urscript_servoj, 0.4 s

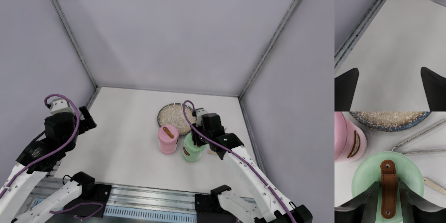R joints 24 59 51 -38 2 -1, 258 -194 185, 63 26 -73, 39 -92 1, 30. L joints -19 36 52 -41 -42 -22, 226 337 297, 85 41 -32, 45 -89 7, 89. Camera -113 -68 834, 62 4 -78, 9 -100 2
servoj([0.4195, 1.0311, 0.8961, -0.6669, 0.0366, -0.0172]) # right
rq_move(168) # right
servoj([-0.3388, 0.6236, 0.9098, -0.7224, -0.7257, -0.3824]) # left
rq_move(0) # left

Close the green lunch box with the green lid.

servoj([0.4197, 1.0431, 0.8571, -0.7378, 0.0378, -0.0161]) # right
rq_move(169) # right
